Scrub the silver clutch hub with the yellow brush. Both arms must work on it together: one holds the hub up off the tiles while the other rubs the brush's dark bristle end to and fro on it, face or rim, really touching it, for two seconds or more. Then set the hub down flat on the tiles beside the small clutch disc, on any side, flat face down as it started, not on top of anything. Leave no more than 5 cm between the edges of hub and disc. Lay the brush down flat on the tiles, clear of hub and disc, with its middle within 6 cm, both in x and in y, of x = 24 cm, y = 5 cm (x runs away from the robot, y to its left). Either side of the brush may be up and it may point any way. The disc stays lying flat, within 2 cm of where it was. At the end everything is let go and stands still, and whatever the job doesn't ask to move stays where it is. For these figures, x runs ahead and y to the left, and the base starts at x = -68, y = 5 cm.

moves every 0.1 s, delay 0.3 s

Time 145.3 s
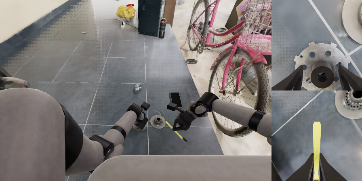C546 R551665336456589490555536576008e601571277 L507689361520594527581500442055e472597282

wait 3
R494503499500496498492 L500487499
R489505499501493495492 L500473500
R483506499502491493492 L489469499501499500500
R480506500502490493492 L477475496501498500500
R484506500502491493492 L472482492500497500500
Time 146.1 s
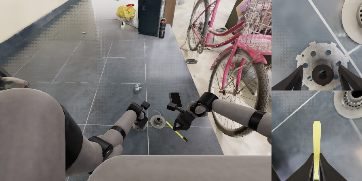C546 R551666336459591490553533578008e600571278 L508685361520594528581500441055e471597281

R485505501502492493492 L469491490500497500500
R485506500502492493492 L466495492500497499500
R483506500502491493492 L459498492500496499500
R489504500502495495492 L474500493
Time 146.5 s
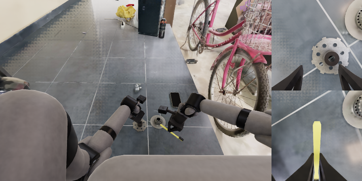C546 R545668336468594488546527585008e596572281 L502674362520593531582501443055e463598277

R489503502502495495492 L477500493500498499500
R488505501502493493492 L474497493501498498500
R483506499502491493492 L463496494501497499500
R485503500501494497492 L474500495
